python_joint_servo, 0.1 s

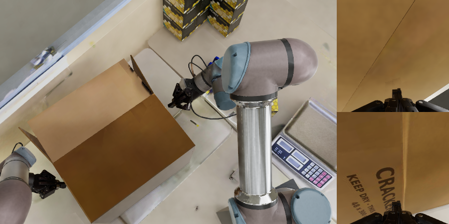R joints 71 -35 113 -155 -47 -282, 562 -167 238, 10 69 -72, 97 -23 -9, 0. L joints 109 -27 84 -96 -127 -62, 481 367 243, -45 -74 -50, -84 16 52, 0. Camera 167 73 1574, 27 -15 -95, -49 -87 0
right.servo_j([1.244, -0.604, 1.977, -2.704, -0.820, -4.919])
right.gripper.move(0.000)
left.servo_j([1.898, -0.465, 1.463, -1.674, -2.222, -1.090])
left.gripper.move(0.000)

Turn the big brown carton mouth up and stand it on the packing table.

right.servo_j([1.257, -0.605, 1.979, -2.708, -0.815, -4.953])
